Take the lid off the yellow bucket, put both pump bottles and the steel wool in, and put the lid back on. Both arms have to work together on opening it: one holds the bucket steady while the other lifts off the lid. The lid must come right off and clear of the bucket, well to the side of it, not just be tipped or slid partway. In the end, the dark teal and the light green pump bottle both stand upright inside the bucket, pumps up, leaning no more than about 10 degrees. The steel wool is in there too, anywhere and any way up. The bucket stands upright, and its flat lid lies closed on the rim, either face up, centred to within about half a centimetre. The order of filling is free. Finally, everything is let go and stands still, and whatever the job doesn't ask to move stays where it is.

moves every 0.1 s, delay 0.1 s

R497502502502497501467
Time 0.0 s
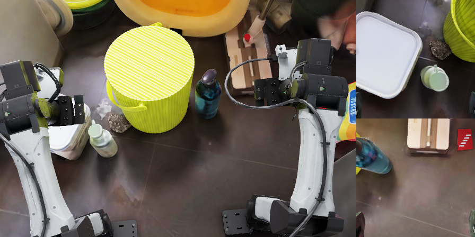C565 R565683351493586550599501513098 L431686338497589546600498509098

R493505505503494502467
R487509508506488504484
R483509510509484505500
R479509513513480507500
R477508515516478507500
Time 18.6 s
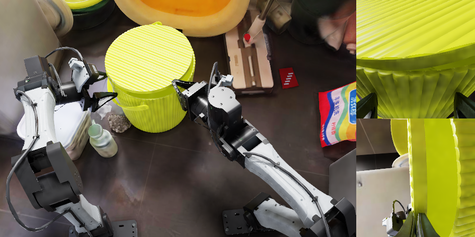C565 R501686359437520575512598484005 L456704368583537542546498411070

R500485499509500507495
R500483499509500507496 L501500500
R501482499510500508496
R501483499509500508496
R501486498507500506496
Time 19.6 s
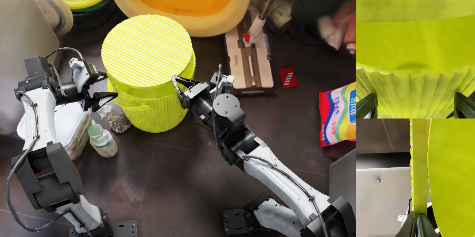C565 R501681360436506577503600495004 L456704368583537542546497411070

R502496499
R501497499
hold
hold
hold
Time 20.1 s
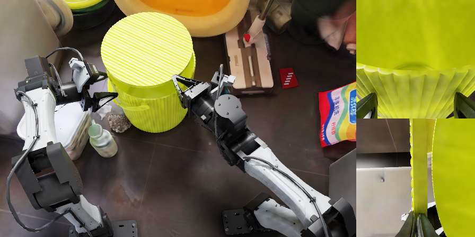C565 R501679359436503577502600497004 L456704368583537542546497411070

hold
R510501497500504500496 L500499501
R520501494501508500496 L501499501
R533500491501513500496
R542500492501517499496
R540504495499517498496
R543509496497518497496
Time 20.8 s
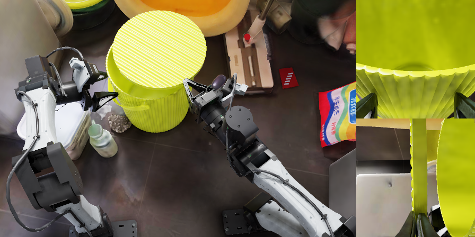C565 R510677355443498582498600501004 L456704368583536542546497411070

R545514497496519496496
R546516495496520496496
R547515494496521496496
R548515493495521495496
R547516494495521495496
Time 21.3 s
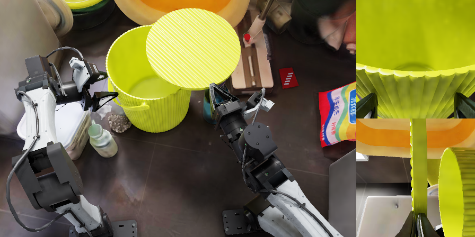C565 R526675351462495592496600504004 L456704368583536542546497411070

R548517494494522495496
R547518493494522495496
R544519493493520494496
R545520491493521494496 L494498498
R546519489493521494496 L489496495
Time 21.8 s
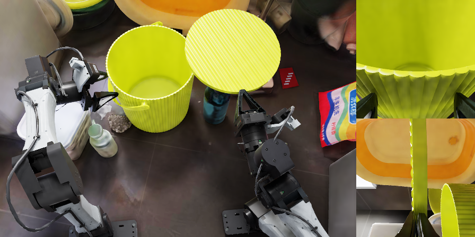C565 R544675346486493599496600507004 L456704368583536542546497411070

R542518490493520495496 L486495494
R543518489493521495496 L477490490500497501500
R543518487492521495496 L467487488499495501500
R538518488492519495496 L466489488498494501500
R538517487493519496496 L467488483496491503500
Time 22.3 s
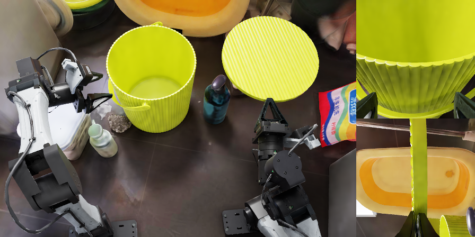C565 R561676340510493599497600507004 L451700365582537544547499412070

R538516486492520496496 L469491479492488503500
R534515486493518496496 L473493475488484506500
R528515488492515496496 L477496473485481508500
R516513493493509496496 L484504474482478508500
R508512498493505497496 L485512478480476507500
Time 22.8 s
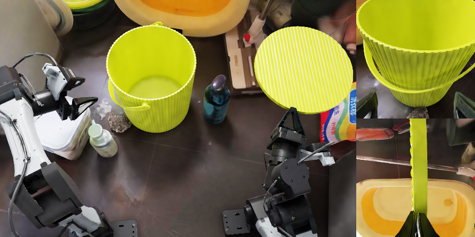C565 R574677335532494595499600507004 L444693356573542553560497420070

R503511500493503497496 L484517483480473507500
R502511501493502497496 L483518487481472508500
R502510501494502497496 L484519489482471508500
R501510501494501497496 L485518490483470509500
R501508501495501497496 L486519491483469509500
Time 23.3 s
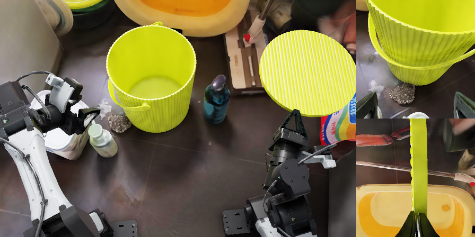C565 R575678334535495594500600505004 L445695346554558561579488440070

R501506501496501498496 L485519491484468509500
R500503501 L484519491485467508500
L483519491486467508500
L482519491487466509500
L481518490488465509500
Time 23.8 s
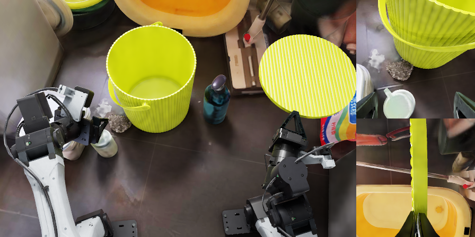C565 R576681334536499593502600501004 L448699339533571562593486467070

L481518490489464510500
R500498500 L479516490491465510500
R500498500 L478514494493470508500
R500498500 L476513495493472508500
R500498500 L478512495494475508500
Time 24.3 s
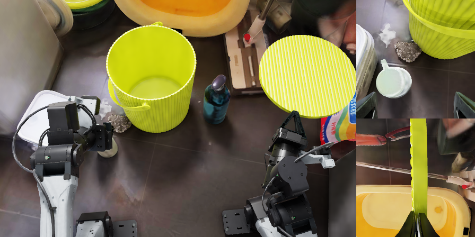C565 R576681335536499593502600500004 L450704333511580560599490495070

L481511495494478508500
R500498500 L481511494495480507500
L481508497497483507500
L482507497497484507500
R500498500 L484507496497485507500
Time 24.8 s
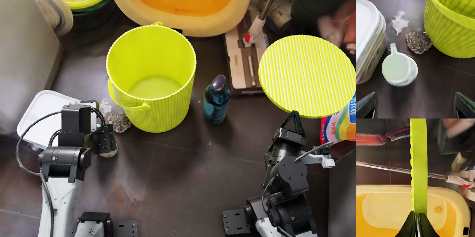C565 R575681335536499593502600500004 L450706330500583556599492512070

L484507496497485507500
L484506498497487507500
R500498500 L483504500498489506500
R500498499 L483503502499491506500
R500498499 L484503502499493506500
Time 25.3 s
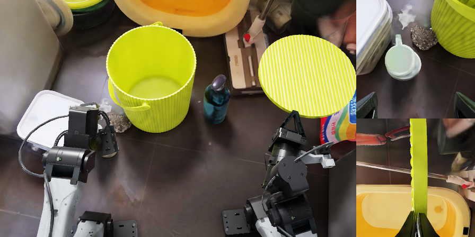C565 R575681335536499593502600500004 L450708329495584553598494520070

L485503503499493506500
L488503503499495506500
L491502502499496504500
L494501501499498503500
L496500501
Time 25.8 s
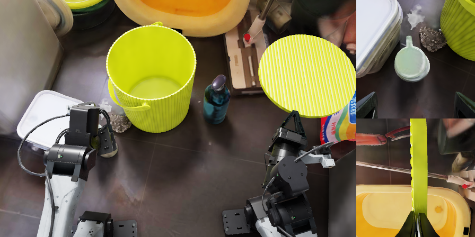C565 R575681335536499593502600500004 L447708329488585552597499524070

L498499500
hold
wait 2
L498510507
L496519513
L497520514
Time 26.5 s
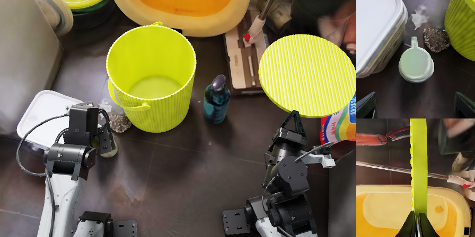C565 R575680335536499593502600501004 L445710329486585551596500526070

L501517517502502499500
L503512519504503498500
L503511519505503498500
L502510517504503499500
L503508515504503499500
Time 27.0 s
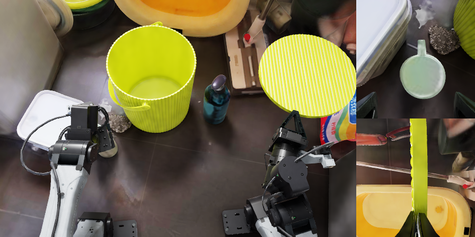C565 R575680335536499593502600501004 L443718333485586549596501528070

L504505513504503499500
L503505512504503498500
L503506511503502498500
L503507511503502498500
L504507511502503499500
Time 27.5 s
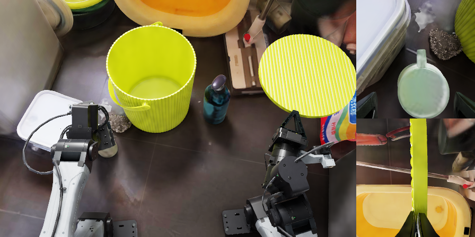C565 R575680335536499593502600501004 L443721336485585550596501528070

L504504509502503499500
L504501507503503499500
L504499506503502499500
L504499504502502498500
L504499504502502498500
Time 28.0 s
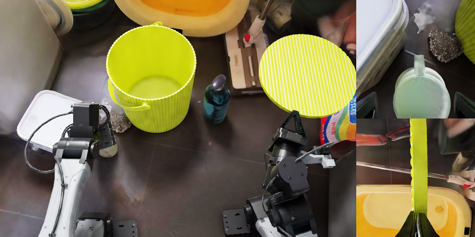C565 R575680335536498593502600501004 L443723337485585550596501527070

L504499504502502498500
L503499504502502499500
L502499502
hold
hold
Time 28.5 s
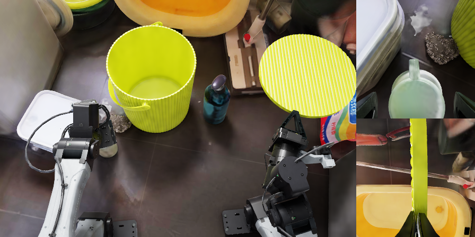C565 R575680335536498593502600501004 L443723338487585552597499526070

hold
hold
hold
L500500500500500500460
L500500500500500500460
L500500500500500500460
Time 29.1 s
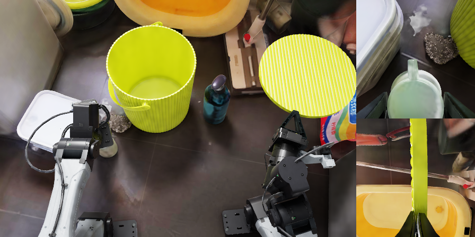C565 R575680335536498593502600501004 L444723338487585552597499525046

L499500500500500500460
L499494500500500500460
L500488500500500500461
L500474500
L500460500
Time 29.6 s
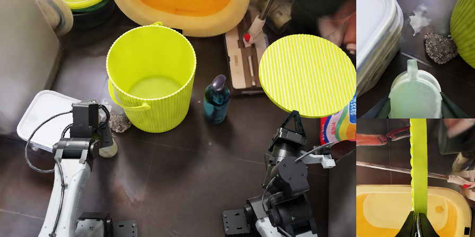C565 R575680335536498593502600501004 L443722338487585551597499525040

L500447504
L500443505503500500490
L500461503
L499480500
L499493498
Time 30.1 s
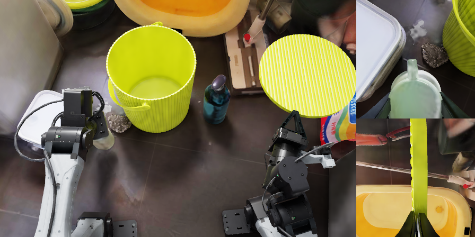C565 R575680335536498593502600501004 L444707339488584552597499525040

L500495500
L500492503
L500490505503500500490
L500490505503500500490
L500491505503500500490
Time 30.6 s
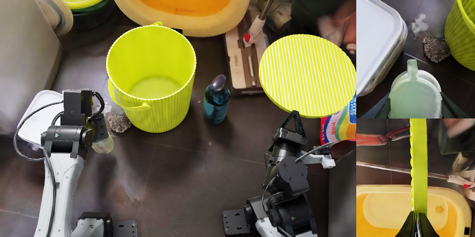C565 R575680335536498593502600501004 L443707337488586550597500525040

L500494503
L500498502
hold
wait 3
L500481501503500501490
L501464501504501501490
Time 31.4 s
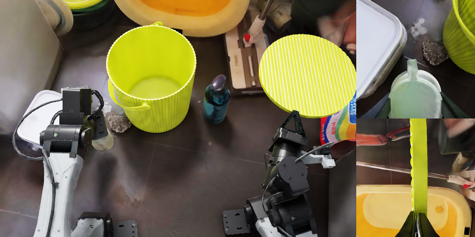C565 R575680335536498593502600501004 L443705338488585551597499525040

L501444501506502501490
L502436498506502502490
L502438495505503502490
L503442493504503502490
L504444493503504503490
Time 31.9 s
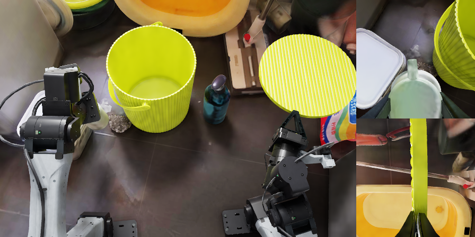C565 R575680335536498593502600501004 L443678341488576564597496523040

L506444495504504503490
L511445500506505502490
L513448504508505501490
L519459511508505499490
L523468518507505498490
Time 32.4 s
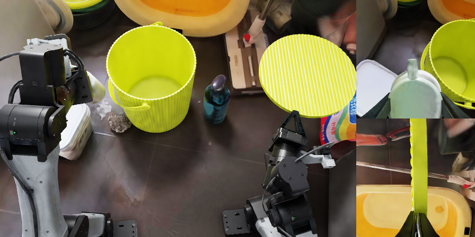C565 R575680335536498593502600501004 L447650343491565575598494517040

L528484525504504497490
L530493530503503496490
L526500527502501496490
L524505528500500495490
L524506530501499495490
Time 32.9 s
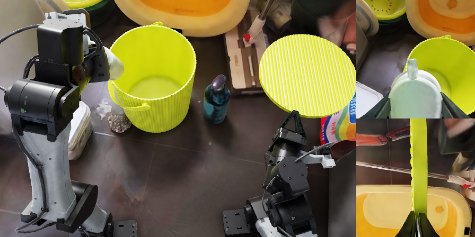C565 R575680335536498593502600501004 L458645353500561579599491508040

L524507531501499495490
L524516532499499496490
L522520534498499496490
L521525536497498497490
L516517530499498497490
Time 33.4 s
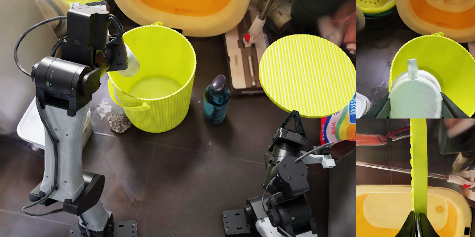C565 R575680335536498593502600501004 L466652362502566575599488507040

L515521528498498498490
L514525527497498498490
L515532528496498498490
L514526524497499498490
L513529524497499499490
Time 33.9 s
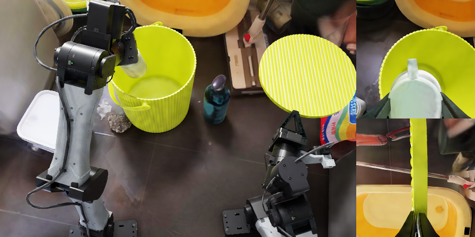C565 R575680335536498593502600501004 L469663371501572569599489509040

L513530524497499499490
L513536525496499499490
L512528521497499498490
L511531520497498499490
L510534520497498499490
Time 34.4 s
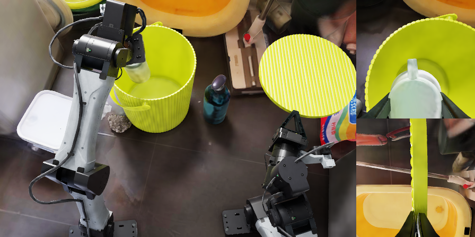C565 R575680335536498593502600501004 L471675377500578563599492511040

L509541520496498499490
L508533517497499499490
L507534517498498499490
L506536517498498499490
L505543517498498500490
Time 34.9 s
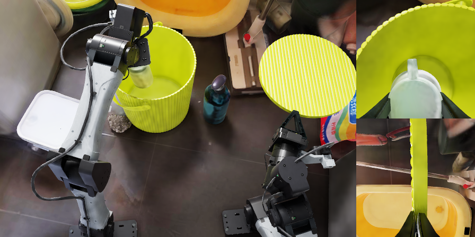C565 R575680335536498593502600501004 L473688382498582558599493512040

L504533514
L503535514499499500490
L502537515499498501490
L500543514
L498537512499498501490
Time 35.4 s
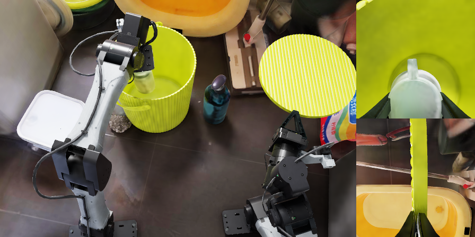C565 R575680335536498593502600501004 L474701386497584554599495512040

L496534510499498502490
L495527511
L495527509501498502490
L495527507500498503490
L494525506500499503490
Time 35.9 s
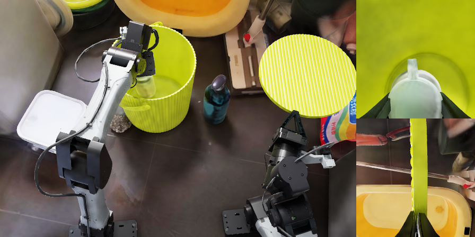C565 R575680335536498593502600501004 L473712388497585553599496513040

L495518505500499503490
L494516503
L494515503500498503490
L494517502499498503490
L493518501499498503490
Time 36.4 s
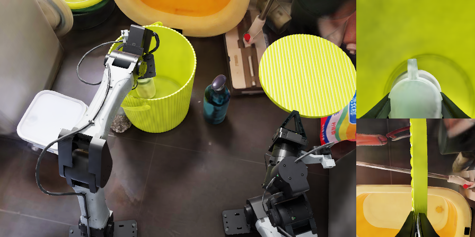C565 R575680335536498593502600501004 L473716390496584553599497513040

L493520501499499503490
L493519500499499503490
L493514500499499503490
L495510501499499503490
L495509501
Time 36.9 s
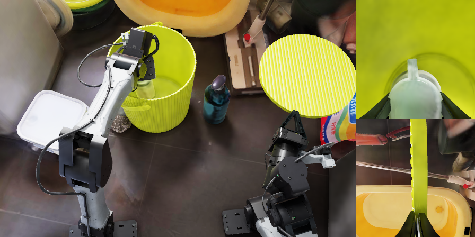C565 R575680335536498593502600501004 L473719390495585553599497513040

L495509500499498502490
L495508500
L495507499
L496507499
L498505499
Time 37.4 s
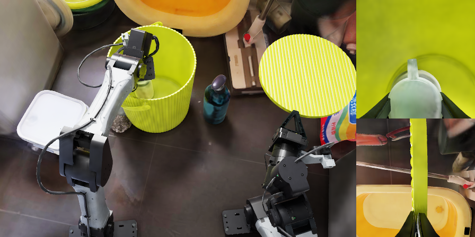C565 R575680335536498593502600501004 L472721390494585553599499514040

L499502499
hold
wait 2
L500500500500500500519
L500500500500500500519
L501500500500500500517
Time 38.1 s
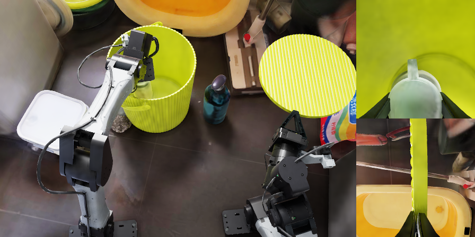C565 R575680335536498593502600501004 L471721391493584553599500514049

L500502497
L500503495
L500503495
L500499494
L500495493
L504481489499500501500
